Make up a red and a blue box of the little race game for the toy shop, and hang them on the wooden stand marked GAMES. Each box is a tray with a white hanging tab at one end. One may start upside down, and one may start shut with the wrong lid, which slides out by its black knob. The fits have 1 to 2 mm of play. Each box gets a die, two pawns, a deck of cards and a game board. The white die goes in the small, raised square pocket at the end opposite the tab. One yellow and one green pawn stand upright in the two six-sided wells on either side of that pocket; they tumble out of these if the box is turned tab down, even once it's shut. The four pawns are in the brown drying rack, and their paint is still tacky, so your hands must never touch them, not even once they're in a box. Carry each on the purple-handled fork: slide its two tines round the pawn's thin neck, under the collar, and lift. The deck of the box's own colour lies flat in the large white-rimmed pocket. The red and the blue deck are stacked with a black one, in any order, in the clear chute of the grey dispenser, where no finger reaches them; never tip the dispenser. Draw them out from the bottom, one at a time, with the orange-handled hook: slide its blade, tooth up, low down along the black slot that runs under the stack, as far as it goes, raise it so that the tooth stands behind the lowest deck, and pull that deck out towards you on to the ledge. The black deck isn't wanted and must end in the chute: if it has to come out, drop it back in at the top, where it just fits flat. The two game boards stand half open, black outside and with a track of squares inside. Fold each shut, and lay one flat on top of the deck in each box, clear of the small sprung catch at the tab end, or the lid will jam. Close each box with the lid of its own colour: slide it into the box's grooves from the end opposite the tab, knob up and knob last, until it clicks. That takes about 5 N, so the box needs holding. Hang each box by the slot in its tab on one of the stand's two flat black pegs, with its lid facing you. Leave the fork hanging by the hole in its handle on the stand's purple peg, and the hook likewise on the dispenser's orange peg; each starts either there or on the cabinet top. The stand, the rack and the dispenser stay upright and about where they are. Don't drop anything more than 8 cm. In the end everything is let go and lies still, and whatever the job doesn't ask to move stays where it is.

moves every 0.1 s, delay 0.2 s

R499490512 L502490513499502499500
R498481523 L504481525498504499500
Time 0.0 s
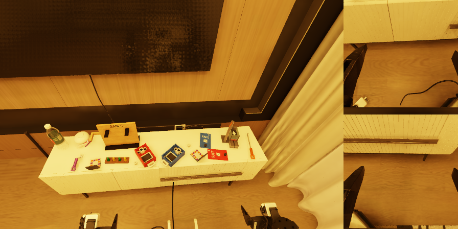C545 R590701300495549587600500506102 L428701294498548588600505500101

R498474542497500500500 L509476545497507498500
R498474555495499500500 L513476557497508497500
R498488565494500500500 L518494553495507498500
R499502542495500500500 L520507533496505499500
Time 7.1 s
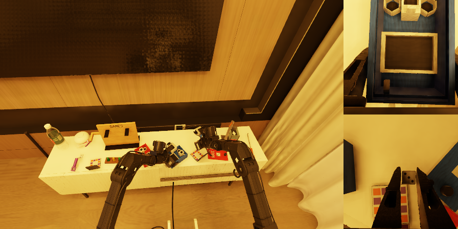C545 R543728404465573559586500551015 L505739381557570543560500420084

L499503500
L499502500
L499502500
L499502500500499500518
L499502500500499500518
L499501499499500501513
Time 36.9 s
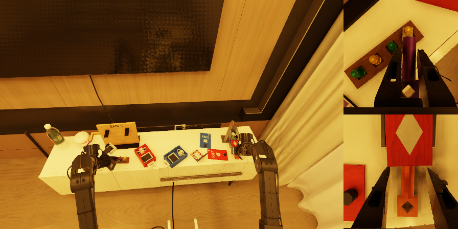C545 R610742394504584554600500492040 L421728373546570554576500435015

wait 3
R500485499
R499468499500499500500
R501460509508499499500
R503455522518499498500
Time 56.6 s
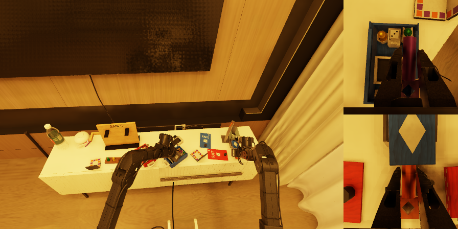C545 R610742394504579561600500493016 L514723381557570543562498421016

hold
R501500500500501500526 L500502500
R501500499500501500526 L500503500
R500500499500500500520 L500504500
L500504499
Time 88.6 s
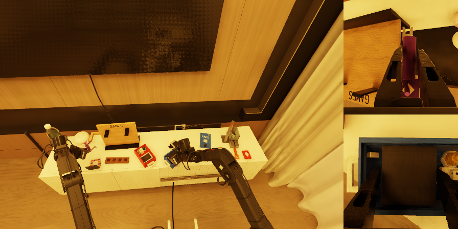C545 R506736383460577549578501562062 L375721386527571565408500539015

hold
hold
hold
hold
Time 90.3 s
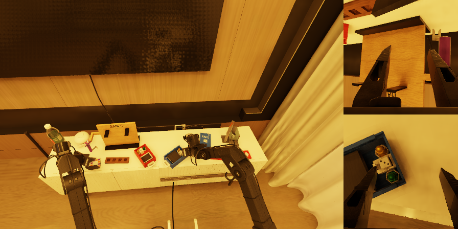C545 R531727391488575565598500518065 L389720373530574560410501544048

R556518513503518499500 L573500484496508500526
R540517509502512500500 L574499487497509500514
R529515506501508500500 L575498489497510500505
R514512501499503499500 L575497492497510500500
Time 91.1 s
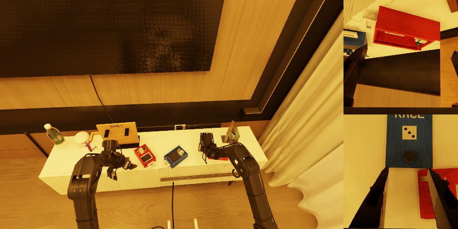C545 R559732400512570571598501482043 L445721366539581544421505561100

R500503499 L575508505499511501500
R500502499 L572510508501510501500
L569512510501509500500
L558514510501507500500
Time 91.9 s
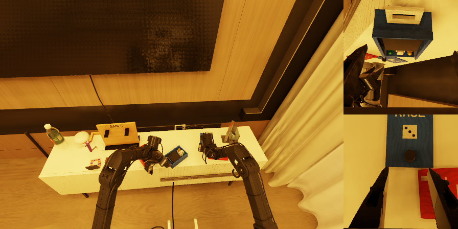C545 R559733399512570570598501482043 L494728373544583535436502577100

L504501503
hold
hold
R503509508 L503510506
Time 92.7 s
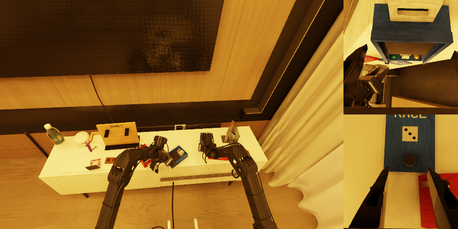C545 R560736403512570570598501483043 L500734377545582535437501578100

R502512511 L506513505
R501507507 L504508503
R501504503 L501505501
R500500502500500500460 L500501501500500499468
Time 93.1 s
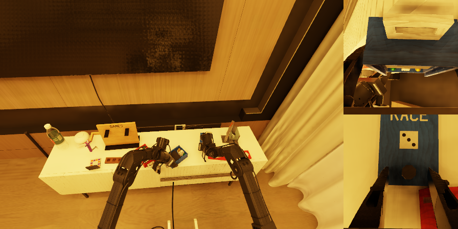C545 R562742407512570570598501482043 L503739378544583535437501578100

R500499502500500500460 L500499502500500499468
R499499501500500500472 L500499502500500500480
R500499501500500500486 L500499502500500500485
R500499501500500500486 L500500501500499499485
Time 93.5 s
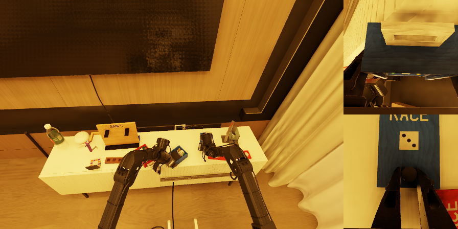C545 R562742407512571570598500482016 L503740378545583534438501578084

R499499501500500500486 L499500501500499499485
R500500500
L500498501
hold
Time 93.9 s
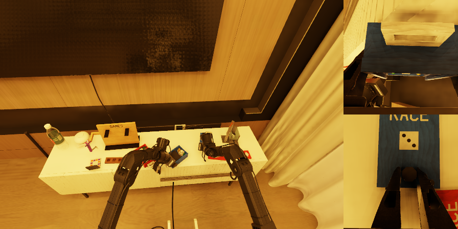C545 R562742407512571570598500482016 L503740379545583534438502578084

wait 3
R497486500500498500490
R495473500501495501490
R490472499501482500490
R488472500503472500490
R489484497502469500490
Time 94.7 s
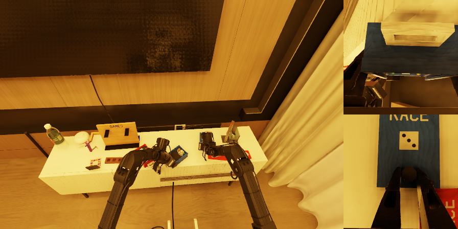C545 R560739407507571570600500490016 L503740379545583534437502578084

R491494496500468500490
R490502496500467500490
R490507496500467500490
R489507498500468500490
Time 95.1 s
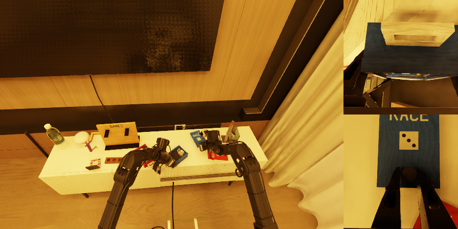C545 R553734405473571566593500538016 L503740379545583534437502578084

R488510498500468499490
R488509497499470499490
R489507498499472500490
R494512500499482500490
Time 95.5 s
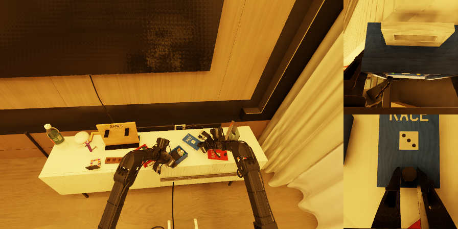C545 R547735403446570546564499577016 L503740379545583534437502578084

R498520502499491500490
R500523499499496500490
R500521498
R500511499
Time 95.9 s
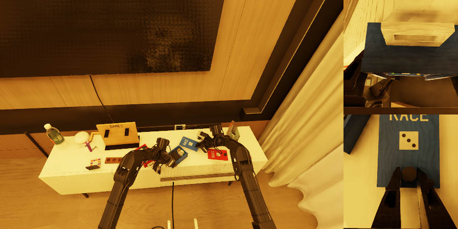C545 R544738402436570532544499590016 L503740379545583534437502578084

R500503500
R500501500500500500528
R500500500500500500528
R500500500500500500521
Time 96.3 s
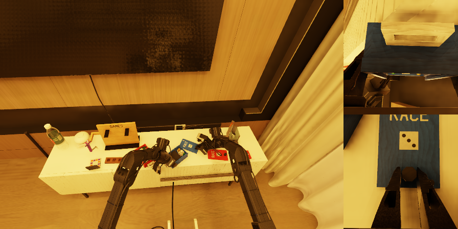C545 R544742402436570531544499590018 L503740379545583534437502578084

hold
hold
hold
hold
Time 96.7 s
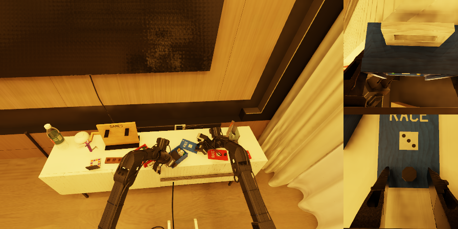C545 R544742402436570531544499590042 L503740379545583534437502578084

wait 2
R499487499498504498500
R498474498497508497500
R496470497496522493500
R493471495495535490500
R487475489497539492500
R486476488500540494500
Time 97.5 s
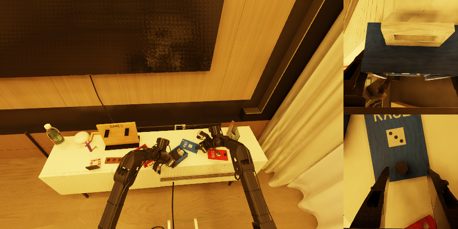C545 R547738402453578541566500575042 L503740379545583534437502578084

R487483487504540497500
R487488488508540498500
R488498487511538500500
R487505487513536501500
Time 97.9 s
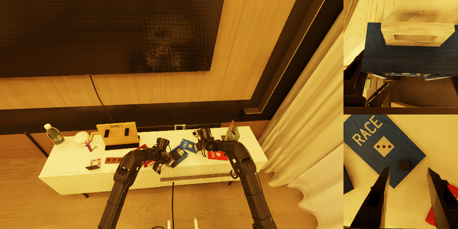C545 R546730400493579561597492522042 L503740379545583534437502578084

R488512487512531502500
R488515489511525502500
R491515492509517501500
R492513494507512501500
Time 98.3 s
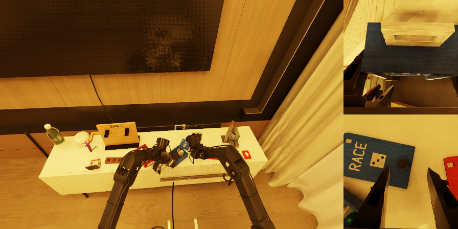C545 R545730396525566571595496469042 L503740379545583534437502578084

R495508497503506501500
R495504499
R497500500
hold
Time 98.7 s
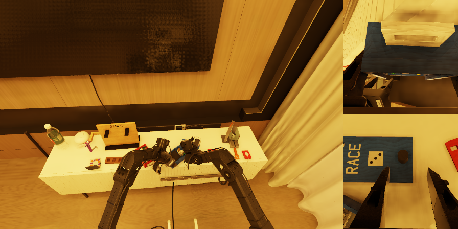C545 R543734394535561571589500455042 L503740379545583534437502578084

R498499500
hold
hold
hold
hold
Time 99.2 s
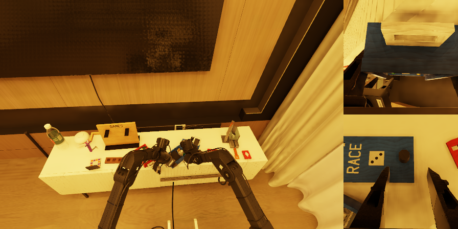C545 R543734394535561571589500455042 L503740379545583534437502578084

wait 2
R504509509498500501500
R507518518495499502500
R509519519495499502500
R513520516496501499500
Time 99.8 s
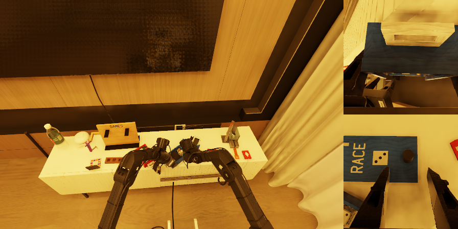C545 R541735396533563570590501457042 L503740379545583534437502578084

R510517512
R507515510
R506511505
R505507502
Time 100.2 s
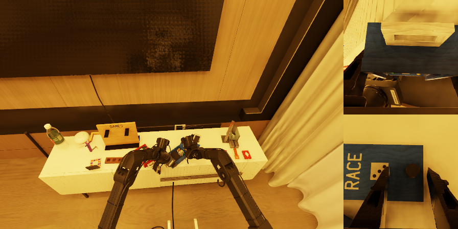C545 R544740402532566568590501457042 L503740379545583534437502578084

R503503500500500500460
R503501501500500500460
R503500501500500500473
R502501500500500500486
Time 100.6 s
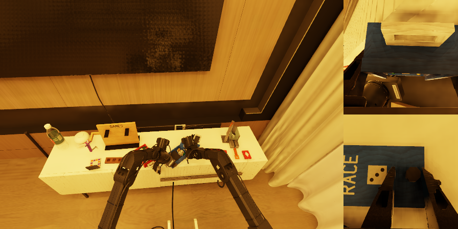C545 R545742403532566568590501457022 L503740379545583534437502578084

R501501500500500500486
R501501499500500500486
hold
hold
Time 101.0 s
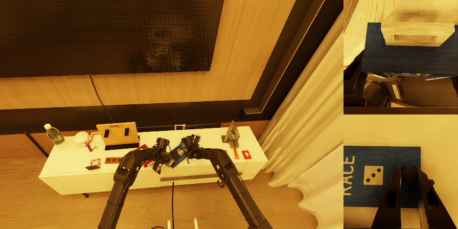C545 R545742403532566568590501457016 L503740379545583534437502578084

R499487500
R498475500
R499466501498494501490
R500458505497487502490
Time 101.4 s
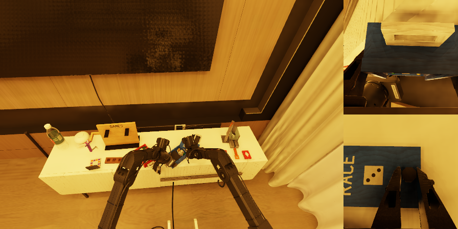C545 R546741403533567567590499457016 L503740379545583534437502578084

R501455510498479504490
R503458513498473505490
R502471513499470505490
R504480513501470503490
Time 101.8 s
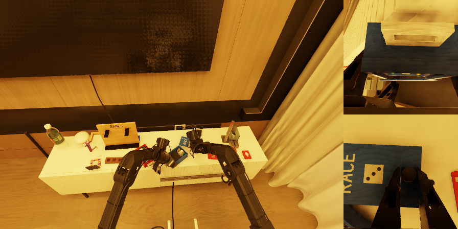C545 R545730405515572568598499480016 L503740378545583534437502578084

R505492514503470502490
R508501515505472502490
R507508514507473501490
R505511514508473501490
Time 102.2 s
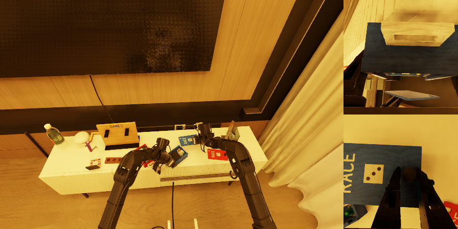C545 R543723409479571567596503527016 L503740379545583534437502578084

R504512511507479501490
R505510509506484500490
R499511504501491498490
R494513502497497496490
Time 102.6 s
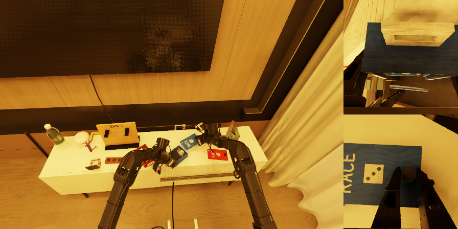C545 R544727413455564561581501559016 L503740379545583534437502578084

R493508501498499497490
R494503501
R495500500
R496498500
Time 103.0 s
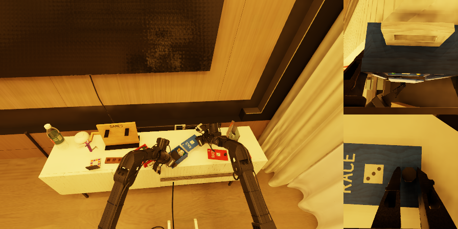C545 R545731414454567558578498563016 L503740379545583534437502578084

R496497500
R496498500
R496498501
R498499500
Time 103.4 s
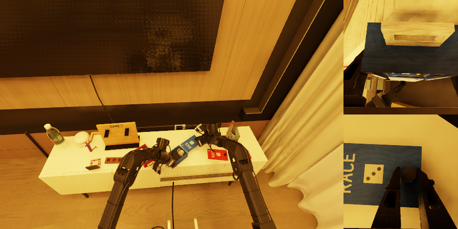C545 R545731414454568558578499563016 L503740379545583534437502578084

hold
hold
hold
hold
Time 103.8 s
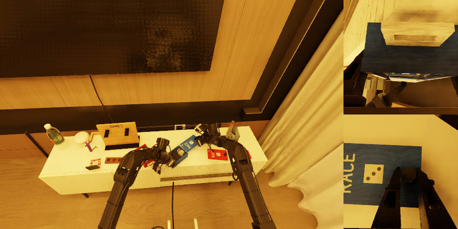C545 R544731414454567558578498563016 L503740379545583534437502578084

R498500498498498499490
R497499496496496497490
R497499498498497498490
R497501500
R496503498
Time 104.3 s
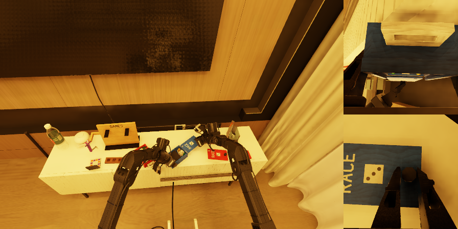C545 R544731413454570555576498565016 L503740379545583534437502578084

R495502497
R493502495
R493501495
R491500493499501501490
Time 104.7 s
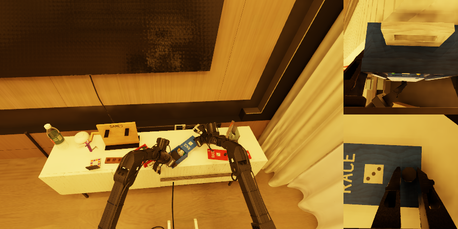C545 R542731412454570555575498566016 L503740379545583534437502578084

R489500491
R487500490
R487499490
R493499494
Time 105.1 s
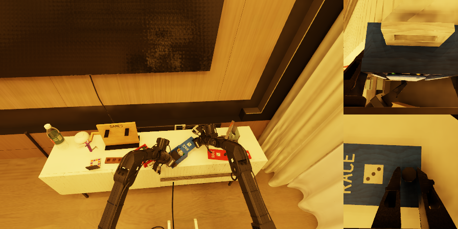C545 R539732410454570555576498565016 L503740379545583534437502578084

R497499497
hold
hold
R493499493 L501499501501501500490
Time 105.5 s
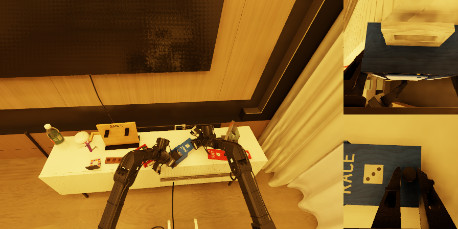C545 R537732408454570555575499566016 L503740379545583534437502578084

R484500486 L503497501
R476500481 L503497501
R474500480 L502498501
R475500481 L502498501
R476500481 L502498501
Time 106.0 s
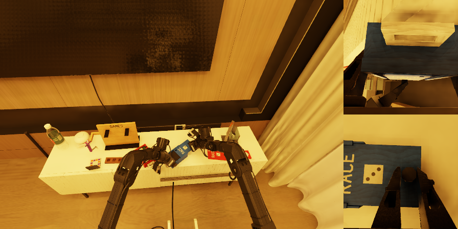C545 R531732404454570556576498565016 L503740379544583534437502578084

R478500482499499501490 L503496502502500499490
R479501483499498502490 L504494502
R483501486 L504493503502500498490
R485501488499498501490 L504492503503500497490
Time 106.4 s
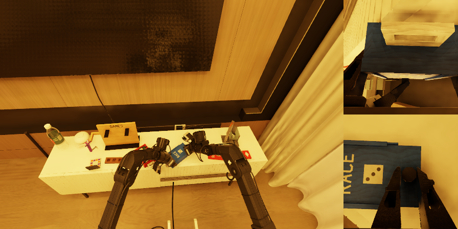C545 R523732397454569555576499565016 L503740379545583535437501578084

R485501488499497501490 L506490504503500497490
R484502487498497501490 L506489504503501497490
R482502485498497501490 L507490505503501497490
R481501485498497501490 L507490504503501497490
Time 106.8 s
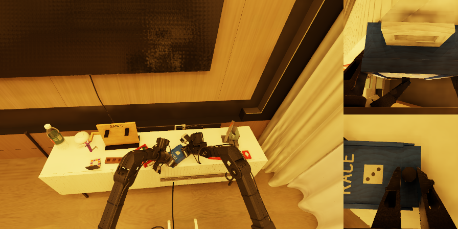C545 R520731394453569555576499565016 L503740379545582536437501577084

R485502487498497502490 L507491503503501498490
R486502488498496502490 L507491503502500498490
R486502489498496502490 L507491504503500497490
R486501489498496502490 L507490505503500497490
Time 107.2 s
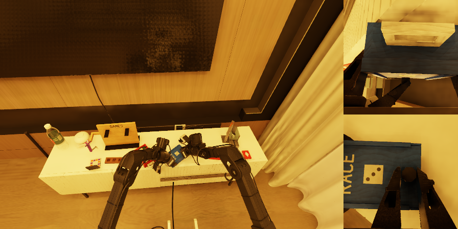C545 R518731393454569556576498565016 L503740379545582535437501578084

R486502489498496502490 L507491504503500497490
R486502489498496502490 L507491504503501497490
R486502489497496502490 L507491504503501497490
R486502489497496502490 L507490505503500497490
